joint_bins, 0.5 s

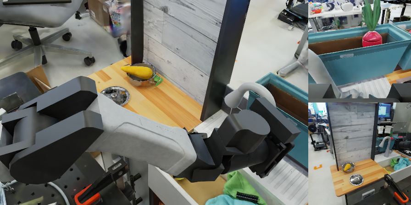R joints -23 172 130 23 -12 -2, 672 -250 90, 93 -17 -32, -19 -98 -4, 31. Camera 238 -378 626, 43 56 -71, 79 -61 0

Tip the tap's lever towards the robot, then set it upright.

127 128 128 127 127 128 89
